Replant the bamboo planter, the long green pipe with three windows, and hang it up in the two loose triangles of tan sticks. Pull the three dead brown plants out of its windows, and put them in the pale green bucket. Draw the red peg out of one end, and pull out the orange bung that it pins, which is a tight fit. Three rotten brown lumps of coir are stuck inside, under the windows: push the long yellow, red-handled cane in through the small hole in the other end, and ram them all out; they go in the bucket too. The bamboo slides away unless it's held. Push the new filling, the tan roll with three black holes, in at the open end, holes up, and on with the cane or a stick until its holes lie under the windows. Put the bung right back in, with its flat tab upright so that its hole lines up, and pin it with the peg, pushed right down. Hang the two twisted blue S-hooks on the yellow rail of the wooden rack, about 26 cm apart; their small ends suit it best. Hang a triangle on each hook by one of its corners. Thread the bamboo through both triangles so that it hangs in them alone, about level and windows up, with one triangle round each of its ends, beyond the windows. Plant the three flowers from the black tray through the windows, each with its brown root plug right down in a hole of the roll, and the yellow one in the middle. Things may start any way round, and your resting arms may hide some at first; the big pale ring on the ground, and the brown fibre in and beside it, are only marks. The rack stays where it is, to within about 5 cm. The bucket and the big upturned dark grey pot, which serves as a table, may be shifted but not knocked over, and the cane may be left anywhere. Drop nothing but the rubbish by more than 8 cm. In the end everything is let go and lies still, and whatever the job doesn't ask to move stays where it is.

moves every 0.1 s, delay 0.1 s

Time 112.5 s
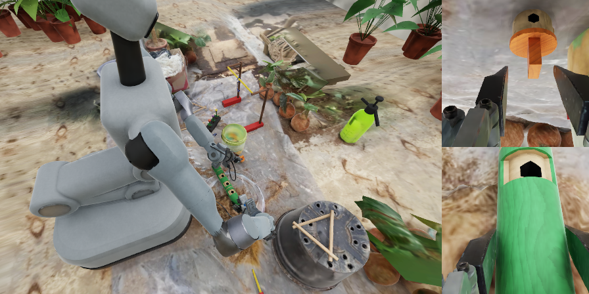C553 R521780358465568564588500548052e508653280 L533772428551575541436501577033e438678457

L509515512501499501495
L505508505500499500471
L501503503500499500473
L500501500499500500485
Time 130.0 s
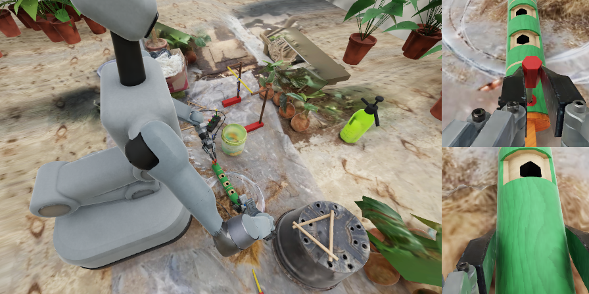C553 R521780358465568564588500548052e508653280 L491763414542548423412500452014e388670467

L498509500
L499509500
L499509500
L499509500
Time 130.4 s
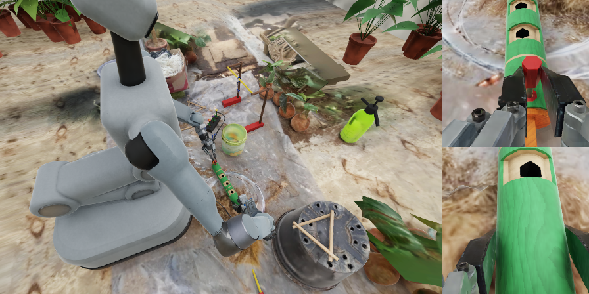C553 R521780358465568564588500548052e508653280 L491765414542548423412500452014e389671466

L499508500
L498508500
L498508500
L498509500
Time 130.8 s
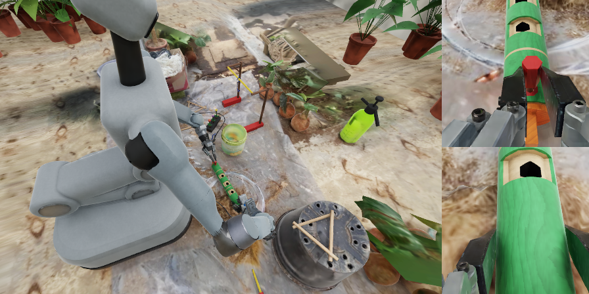C553 R521780358465568564588500548052e508653280 L491768414542548423412500452014e391672465

L498509500
L498509500
L498509501
L498509501
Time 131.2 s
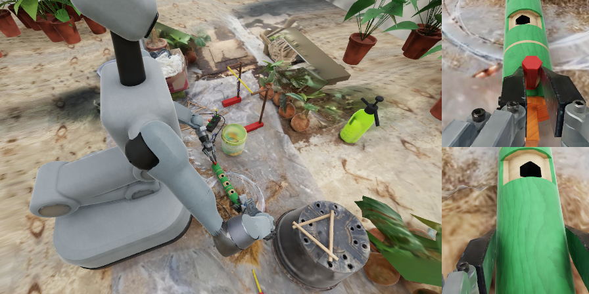C553 R521780358465568564588500548052e508653280 L491770414542548423412501452014e392673465

L500500500500500500490
hold
hold
hold
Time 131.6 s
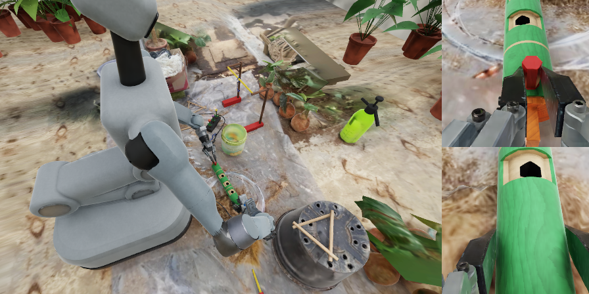C553 R521780358465568564588500548052e508653280 L491770414542548423412501453014e392674465

hold
R500500500500500500525 L500501500500500500519
R500500500500500500525 L500501500500500500519
R500500500500500500522 L499501500500501500516
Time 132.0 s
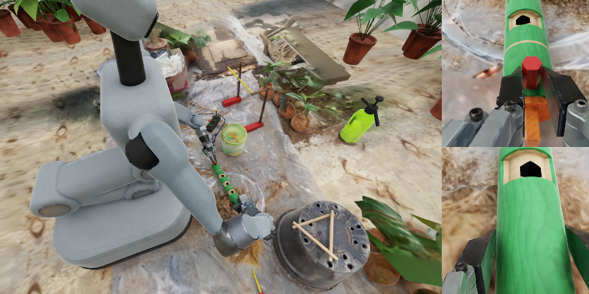C553 R521780358465568564588500548061e508653280 L491770414542548423412501452021e392674465

R500500500500500500507 L500500499500501499505
hold
hold
hold
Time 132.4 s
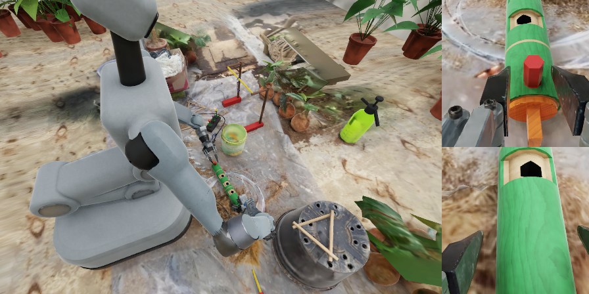C553 R521780358465568564588500548075e508653279 L491770414542548423412502453032e392673465

R503490494 L493494509
R506479488 L487487521500499501500
R515465481498500499500 L486487540503488510500
R519456480497500498500 L487488547504478517500
R529450479493498494500 L489489543505473521500
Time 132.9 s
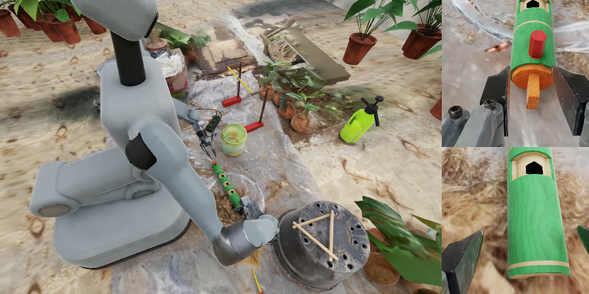C553 R524771351465570562588501548075e508645272 L487767426546554430419494442032e385667469

R533449478488496491500e496458470 L492493539506470524500
R537446481486496489495e494461473 L496492536506469524506
R537446482486496488495 L496492537506469524506e479496485
R536447481486496488494 L497492538506469523507e488508479
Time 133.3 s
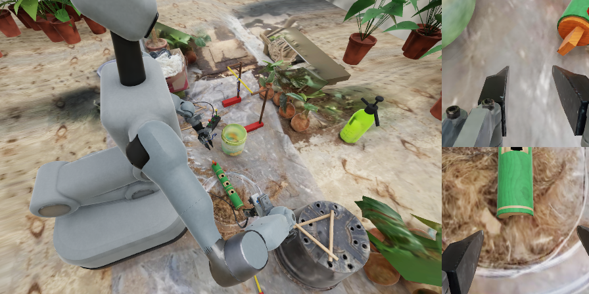C553 R538752338473585544586500552073e507629260 L482767445547578459460478411035e372658471

R536447479486496489500 L499492537506468523500
R537448477486496489500 L498493538507468523505
R539449477486496489500 L492497544508468528500e558458579
R539451475487495490500 L483500547508465533500e568466567
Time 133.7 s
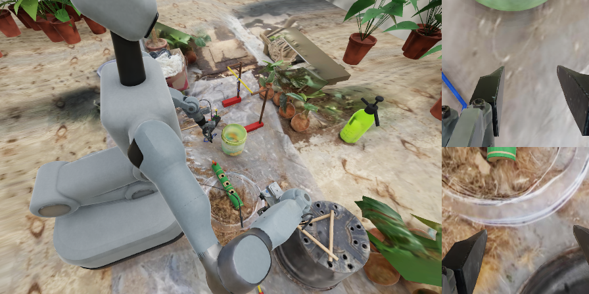C553 R551735328484595525583500556069e506618256 L484765458538590480502478402041e374656475

R541452474489495490500 L477501555509462537500e567482547
R542453470490496490495 L474500551509467534500e556490531
R541454469490495491495 L476498542507474528500e546495520
R541456467491495492500 L487496526505486517500e531493515
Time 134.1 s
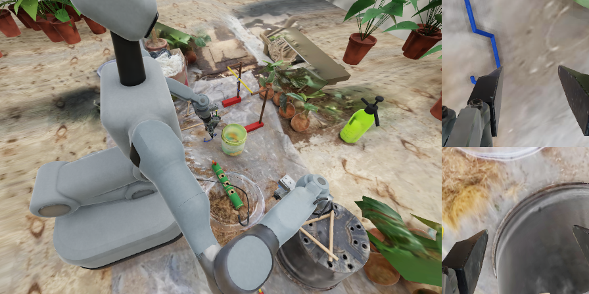C553 R568713313497600503578500563067e506612254 L480766471509600497546493412043e392651489

R543458466492495492500 L500498513502497504500
R542460464493495492500 L499501502
R541461465494495493500 L498500502
R530470473495497495500 Le509487511
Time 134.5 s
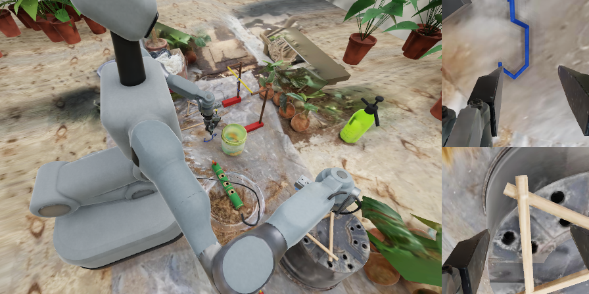C553 R585697299508599491571500570065e506608254 L478765476500600500553500415043e399649493

R521480483497499496500 Le511484513
R510491494
R504496500
R501499502
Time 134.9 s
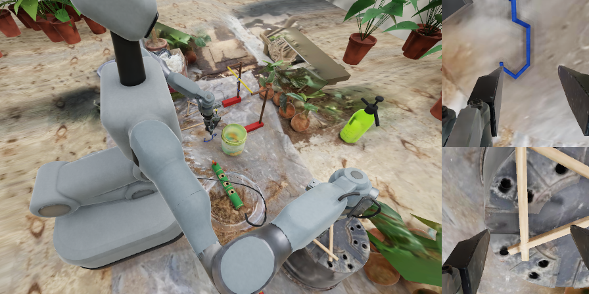C553 R592691292512598487570500571065e507607254 L478765476500600500553500415043e401646496

R501499502
R501499502
R501499502
R501499502
R501499501
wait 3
L501514499501500500492
L501528498501499500492
L499540496500498501480
L497546500500498501484e517516491
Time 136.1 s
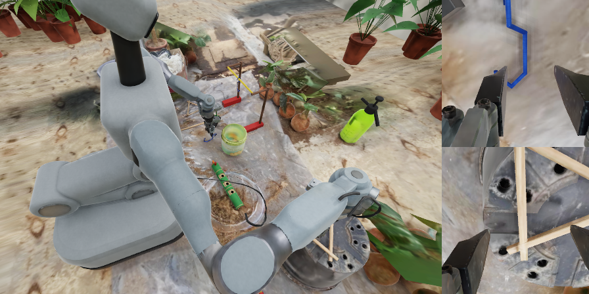C553 R592690292513598488570500571065e507607254 L479772476501600500554500416034e403649494

L497539501500499501485e517511495
L497529504501500501493
L500514503501500500480
L498505501500500501483
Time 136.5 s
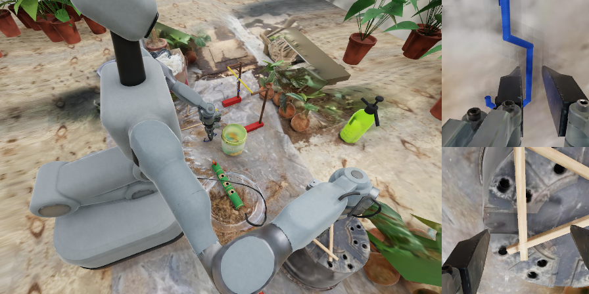C553 R592690292513598488570500571065e507607254 L479785475501600500555500416013e408654491

L500501500500500500492
hold
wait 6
L500487500
L500474500
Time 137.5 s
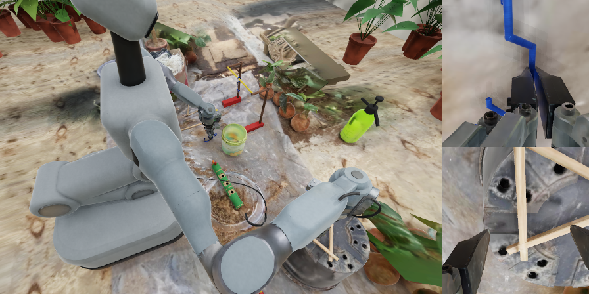C553 R592690292513598488570500571065e507607254 L478785475500600500555500416004e408653492

L515456508500505494496
L527445512501510489496
L540443519502514482496e489457522
L547448519502518478496e489458519
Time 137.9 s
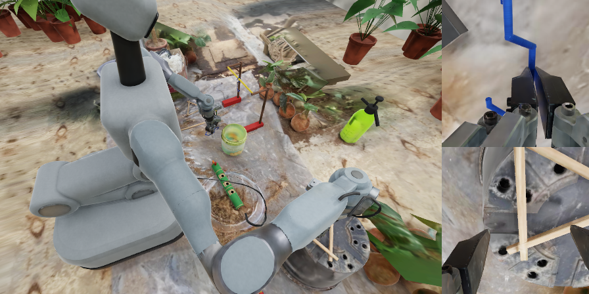C553 R592690292513598488570500571065e507607254 L485768479512599501546495412004e403643497

L543449522506514476496
L543447518509509473496
L539445511512503469496
L536444508513499466496
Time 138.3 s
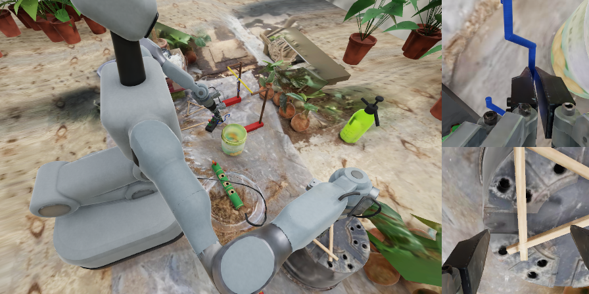C553 R592690292513598488570500571065e507607254 L505746489549587508528493404004e397629502

L532445505513497465496
L531445507514496464496
L530448506514495465496
L530452507513495467496e500542483
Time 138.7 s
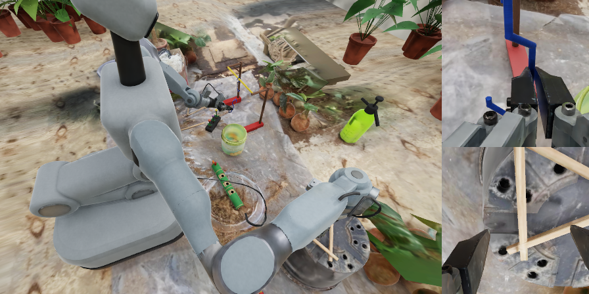C553 R592690292513598488570500571065e507607254 L521720493586544526529498404004e392629501

L531463513509496476496e502540483
L532471522506496484496
L529478522504497491496
L524486516502498497496
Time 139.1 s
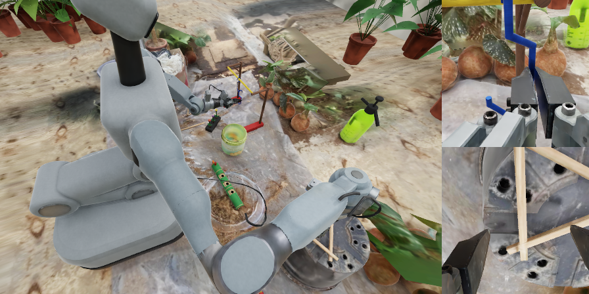C553 R592690292513598488570500571065e507607254 L534705497594512533533500406004e394642496

L513493510
L506496505e499504497
L501500502e497503497
hold
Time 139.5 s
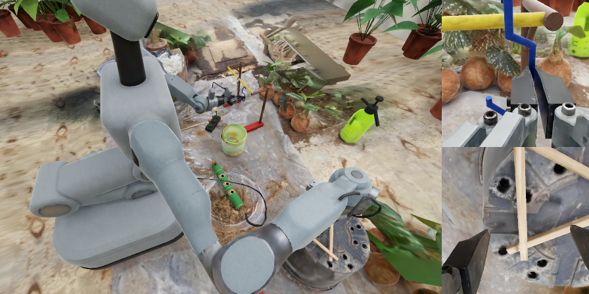C553 R592690292513598488570500571065e507607254 L539703500593510534534500406004e396644495

hold
L501498501
L501499501
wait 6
L508500505
L515502508500501500496
L519503511500502500496
